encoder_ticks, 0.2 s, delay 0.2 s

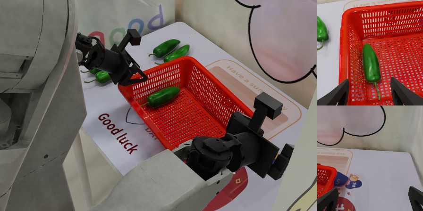R joints 32 -4 -3 125 -4 -26 0, 439 -257 269, 92 -2 -38, -1 -100 2, 89. L joints -16 38 -24 -110 36 26 -16, 459 190 144, 75 -23 -62, -30 -96 0, 53. Torso joints -157. Base. Head 0 61. Camera -75 -506 870, 47 54 -70, 75 -66 0
2410,2005,2008,3473,2007,1752,2048,89,1870,2483,1770,792,2459,2342,1864,53,-157,0,0,2048,2048,2747

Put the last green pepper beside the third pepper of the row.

2410,2005,2008,3473,2007,1752,2048,89,1938,2409,1743,855,2457,2450,1780,54,-157,0,0,2048,2048,2747
